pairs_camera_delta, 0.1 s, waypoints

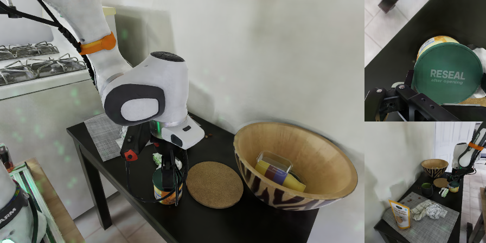R -40 161 573, -4 84 54, -3 -54 84, 89. Camera 513, 5 -84 -54

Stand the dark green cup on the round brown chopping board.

position x=+3 y=-49 z=+7 rotation rx=+0.0 ry=+0.6 rz=+0.4
